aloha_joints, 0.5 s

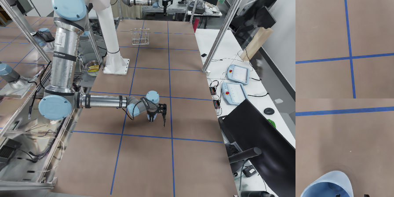R joints 67 -100 96 -61 133 32, 424 -683 97, 0 7 -100, -2 -100 -7, 39. L joints -88 -92 -93 -96 -132 -2, 536 801 246, 10 6 -99, -11 -99 -7, 88. Camera 419 -1139 1000, -3 58 -82, 100 6 0
[-1.540, -1.602, -1.631, -1.670, -2.304, -0.037, 1.00, 1.175, -1.752, 1.673, -1.063, 2.320, 0.558, 0.44]

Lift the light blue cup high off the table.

[-1.540, -1.602, -1.631, -1.670, -2.304, -0.037, 1.00, 1.174, -1.751, 1.670, -1.059, 2.320, 0.560, 0.00]
